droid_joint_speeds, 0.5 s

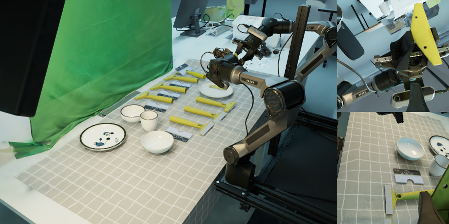R joints 19 58 -48 58 52 -98, 177 -59 288, 22 87 -44, 95 -8 31, 28. L joints -22 56 -44 -83 59 -58, 154 34 324, 13 -98 -16, 88 4 47, 38. Camera -250 1087 746, 48 -71 -52, -83 -56 0

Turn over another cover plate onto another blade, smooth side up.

[0.10, 0.02, -0.03, 0.14, 0.02, -0.22, 0.79, 0.00, 0.00, 0.01, -0.01, -0.01, 0.02, 0.63]
